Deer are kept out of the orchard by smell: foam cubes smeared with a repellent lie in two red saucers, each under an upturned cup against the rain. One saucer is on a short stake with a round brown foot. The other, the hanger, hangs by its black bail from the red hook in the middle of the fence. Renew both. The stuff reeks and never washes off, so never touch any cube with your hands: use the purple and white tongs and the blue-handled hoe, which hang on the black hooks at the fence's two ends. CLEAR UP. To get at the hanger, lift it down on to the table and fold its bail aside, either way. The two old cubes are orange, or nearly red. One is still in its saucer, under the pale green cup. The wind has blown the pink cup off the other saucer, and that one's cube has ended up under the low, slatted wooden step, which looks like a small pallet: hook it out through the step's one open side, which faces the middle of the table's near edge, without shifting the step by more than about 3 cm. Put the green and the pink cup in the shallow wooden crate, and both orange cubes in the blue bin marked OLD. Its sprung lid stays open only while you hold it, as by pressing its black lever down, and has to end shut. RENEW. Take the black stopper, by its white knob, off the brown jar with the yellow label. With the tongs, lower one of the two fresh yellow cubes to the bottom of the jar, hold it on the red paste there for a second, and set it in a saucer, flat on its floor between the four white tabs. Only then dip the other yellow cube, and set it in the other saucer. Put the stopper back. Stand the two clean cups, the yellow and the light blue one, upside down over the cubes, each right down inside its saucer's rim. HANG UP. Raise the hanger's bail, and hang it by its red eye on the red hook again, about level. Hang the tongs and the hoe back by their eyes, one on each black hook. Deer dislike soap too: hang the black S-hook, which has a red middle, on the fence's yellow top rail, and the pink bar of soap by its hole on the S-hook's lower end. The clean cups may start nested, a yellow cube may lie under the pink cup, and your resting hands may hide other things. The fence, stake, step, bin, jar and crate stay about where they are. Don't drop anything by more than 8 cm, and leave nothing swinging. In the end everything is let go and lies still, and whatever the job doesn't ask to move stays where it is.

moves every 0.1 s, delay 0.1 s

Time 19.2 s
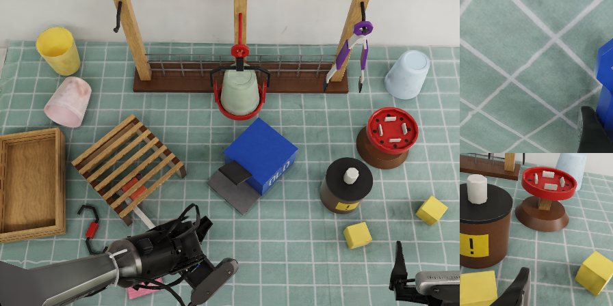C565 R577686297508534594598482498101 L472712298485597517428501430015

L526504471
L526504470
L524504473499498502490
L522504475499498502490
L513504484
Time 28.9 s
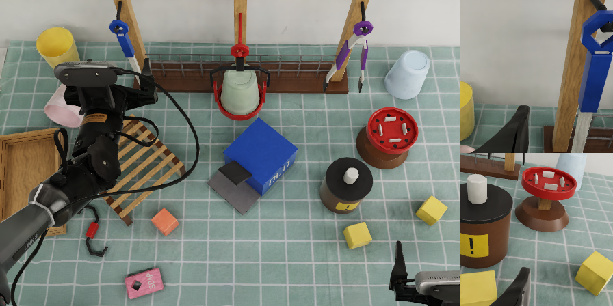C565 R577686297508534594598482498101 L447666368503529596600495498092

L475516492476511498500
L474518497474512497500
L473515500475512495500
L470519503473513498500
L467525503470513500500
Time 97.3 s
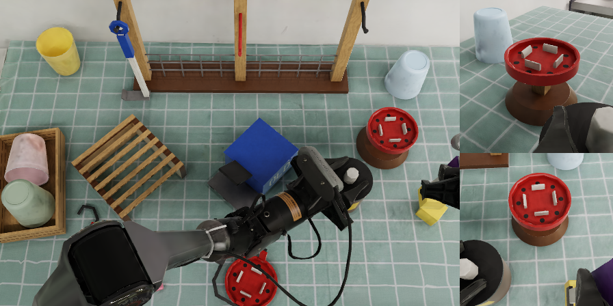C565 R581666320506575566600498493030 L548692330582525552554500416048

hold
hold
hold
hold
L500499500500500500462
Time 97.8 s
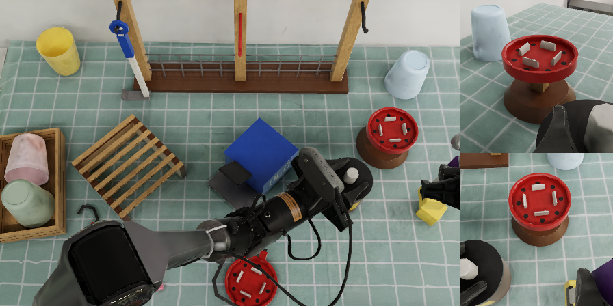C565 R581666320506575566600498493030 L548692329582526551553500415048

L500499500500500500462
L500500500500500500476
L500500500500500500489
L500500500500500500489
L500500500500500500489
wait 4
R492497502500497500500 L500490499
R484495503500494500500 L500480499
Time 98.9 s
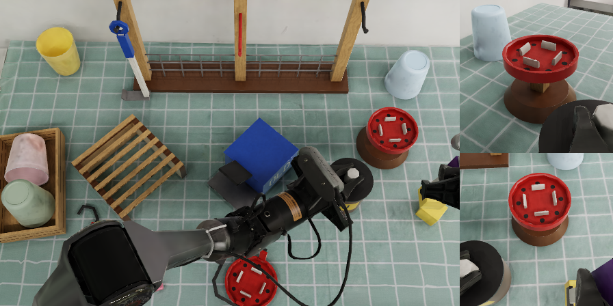C565 R581666320506575566600498493030 L548692330582526551553500415021

R468490507500488501500 L490466497500498500490
R456487510500484501500 L480451496501497499490
R444484513500480500500 L457453490501493498490
R437483515501479499500 L437464485501489499490
R439490514502480498500 L424478483500487500490
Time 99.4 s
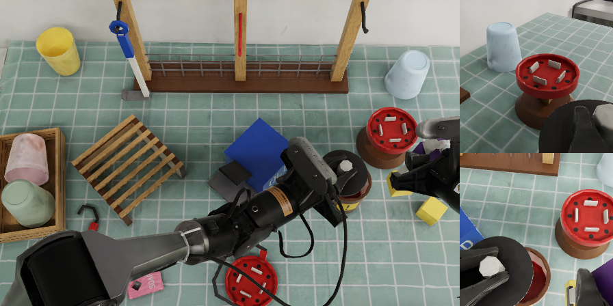C565 R565661325491575566599499514030 L540679328579527554557499418021

R444497512502482498500 L421483483500486500490
R465509508502489499500 L421482483501486499490
R482516506503495499500 L420482484501486499490
R495512503 L419483484501486499490
R499509501 L419485483501487500490
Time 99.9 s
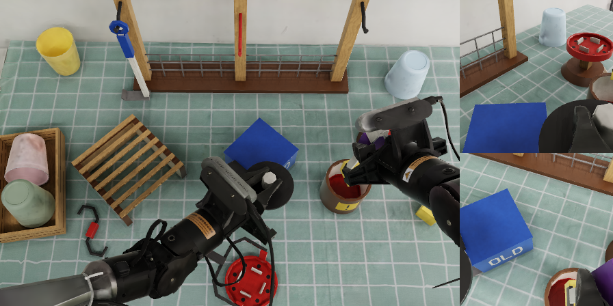C565 R548662330480574564594497533030 L508673320568530567570499429021

R499504500 L420488482500489500490
R499503500 L422492481500492500490
R499503500 L429494481500493500490
R499503500 L436496481501494500490
L452498485502495501490
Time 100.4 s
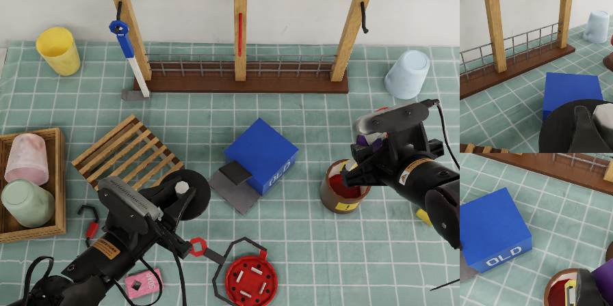C565 R548664330480574565594497533030 L476667314559528576579498439021

L465500488502496501490
L481501492
L491502496
L496502498
L498502499
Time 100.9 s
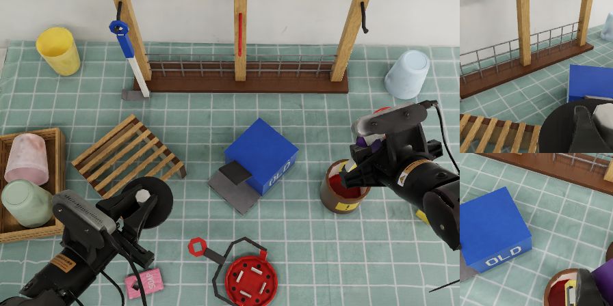C565 R548664330480573565594496533030 L464666311555526579582499443021

L499502499
L498502499
hold
hold
hold
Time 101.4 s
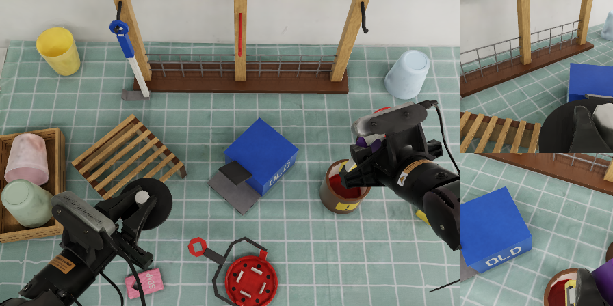C565 R548664330480573565594496533030 L464666310555526579582499443021

hold
hold
R500509500
R500518500499500501500
R500529500
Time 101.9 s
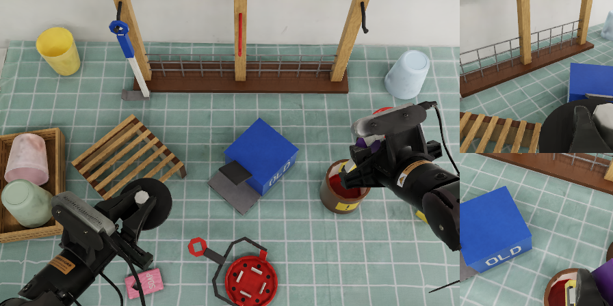C565 R548666330480573565594496533030 L464666310555526579582500443021

R500535501
R500538502
R500537502
R500529502
R500522502
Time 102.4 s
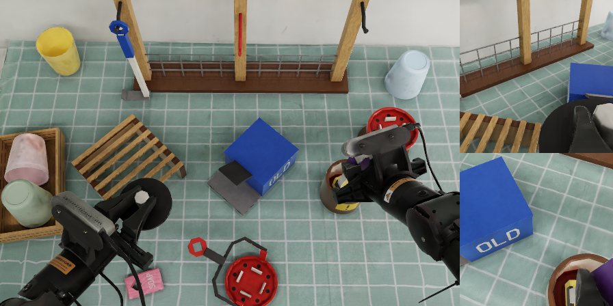C565 R548680329480574564594496534030 L464666310555526579582499443021

R501515502
R501513502
R501508502
R501505501
R502504500
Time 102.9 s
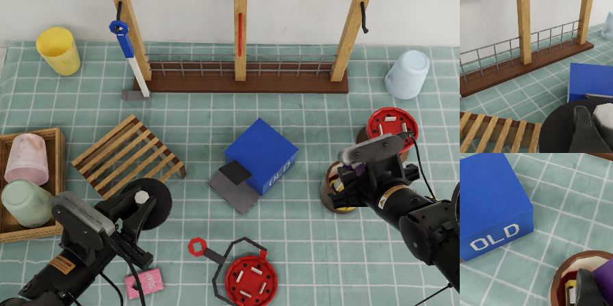C565 R547685330479573565594497534030 L464666310555526579582499443021

R502504499
R502505499
R502505499
R502504499
R502504499
R502503499
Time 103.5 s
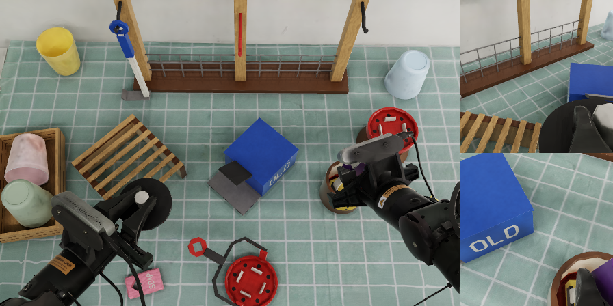C565 R547685330479573565594497533030 L464666310555526579582499443021

R502503499
R502503499
R501503499
R501503499
R501502498
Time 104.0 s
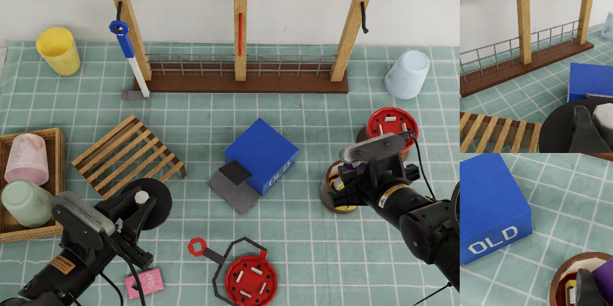C565 R548686331479573565595498532030 L464666310555526579582499443021

R501502498
R501502499
R500502499
R500502499
R500501499
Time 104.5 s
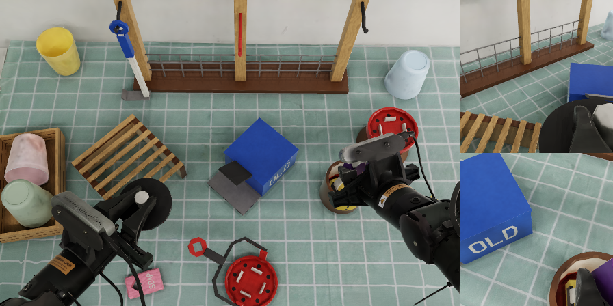C565 R548686331479573565595498533030 L464666310555526579582499443021

R500501499
hold
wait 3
R500491499
R500481499
R500467499
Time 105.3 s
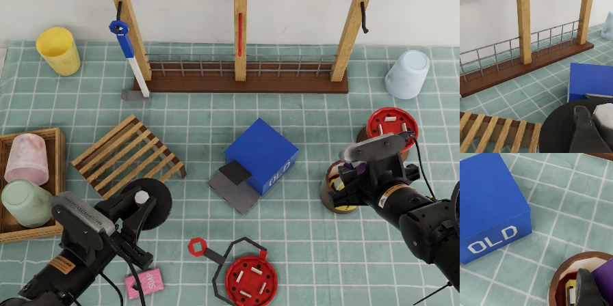C565 R548686330480574565595498532030 L464666310555527579582499443021

R499454500
R498444503504500501500
R497436506507500502500
R503434509507502503500
R509433512507504504500
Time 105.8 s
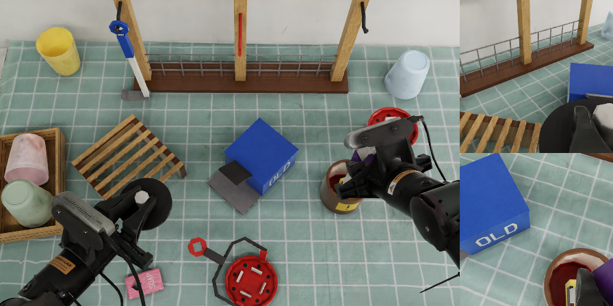C565 R549675329483578560595496532030 L464666310555527579582499443021

R531448524506510504500
R551463535506516503500
R558478541507516503500
R558486542507515502500
R545486536508510502500
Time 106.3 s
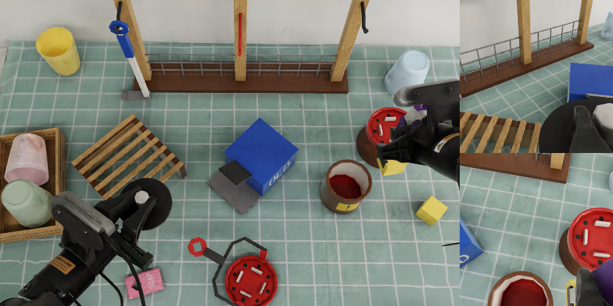C565 R567665338494579561599496515030 L464666310555526579582499443021

R532483532510507501500
R516479523511504501500
R506477517511502501500
R501475513511501501500
R500476512510501502500
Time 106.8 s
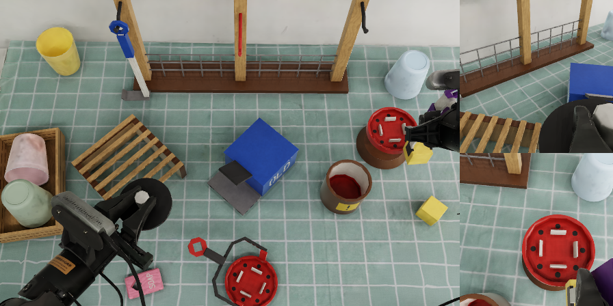C565 R578668343498579561600496508030 L464666310555526579582499443021

R500476512510501502500
R499476512510501501500
R499480509508501501500
R500486505505500501500
R499491502503500501500
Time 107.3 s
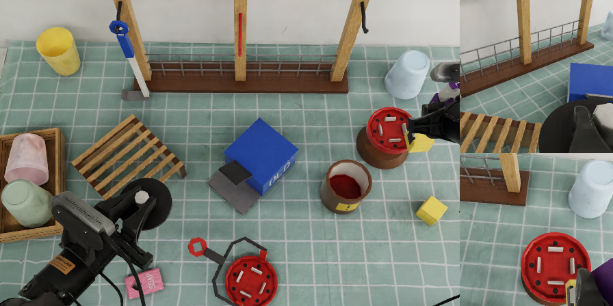C565 R578664346498575566600497507030 L464666310555526579582499443021

R499494500
R500497499
hold
hold
hold
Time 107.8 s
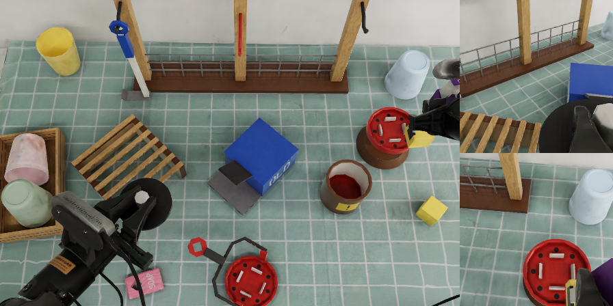C565 R578662346498574567600497507030 L464666310555527579582499443021

hold
R494503507
R489506514
R483510523
R480516528
R485521521
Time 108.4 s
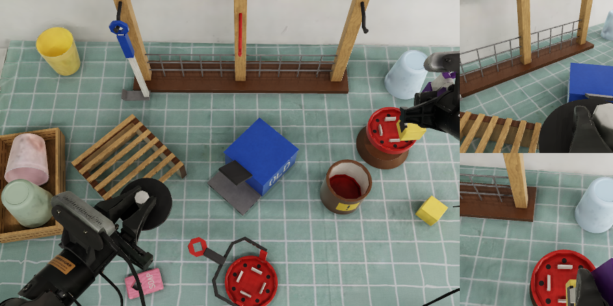C565 R574663351497573568600498506030 L464666310555527579582499443021

R492524512
R497522506
R499523502
R499519500
R499515499
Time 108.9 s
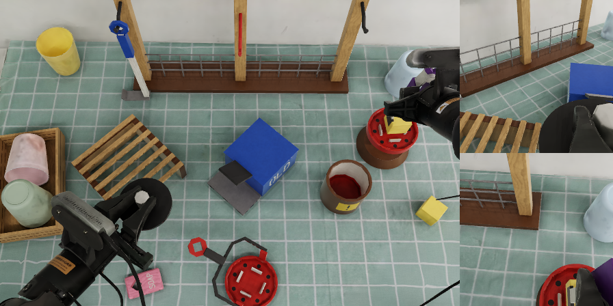C565 R572668355498572569600498506030 L464666310555527579582499443021

R499512499
R499511499
R499511499
R499511499
R499509499
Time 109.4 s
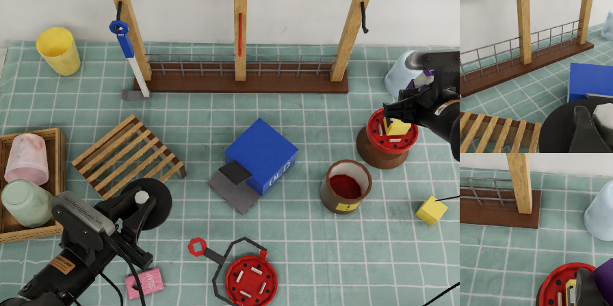C565 R572670355498573569600498506030 L464666310555527579582499443021

R499506500
R500503500
hold
hold
hold
R500500500500500500514
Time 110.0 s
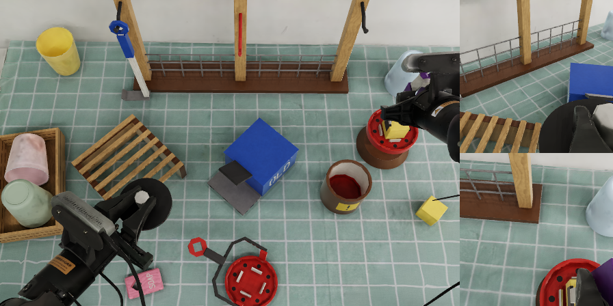C565 R572671355498574568600497506030 L464666310555527579582499443021

R500500500500500500511
hold
R502501499
R502501499
R502501499
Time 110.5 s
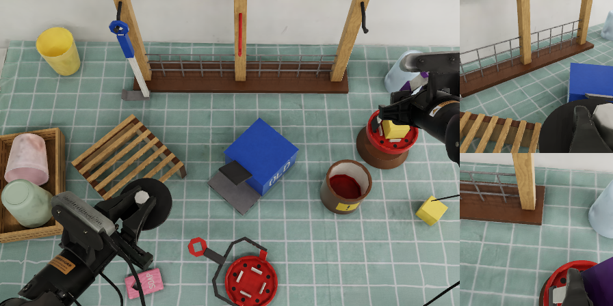C565 R571671356497573568600498507042 L464666310555527579582499443021

R502501499
R502501499
R502490499
R502479499
R506466490499506501500
R507455482500511503500
R516471462500522504500
R523492445500530503500
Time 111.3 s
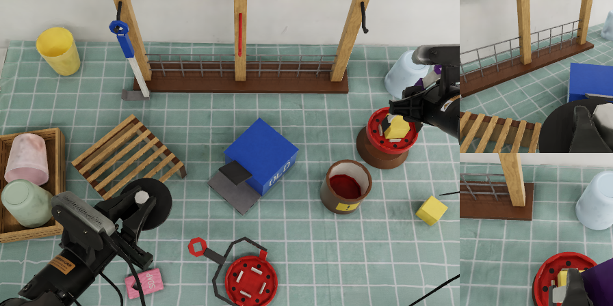C565 R574664351503576565600498499042 L464666310555527579582499443021

R528515435500536502500
R531529431499538501500
R532533433501538500500
R531533436503537500500
R524526450505530500500
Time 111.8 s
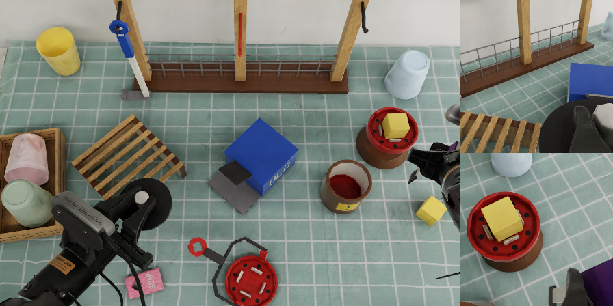C565 R585673323533578554588496453042 L464666310555527579582499443021

R518519463505523501500
R510508480505513501500
R504501491504506501500
R500497497503502501500
R499496500
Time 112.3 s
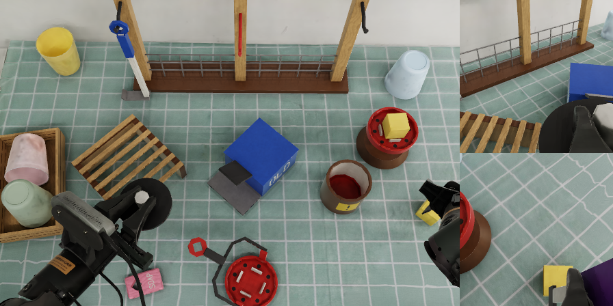C565 R590680311545576547574498432042 L464666310555527579582499443021

R499496500
R498496500
R499497500
R499498500
hold
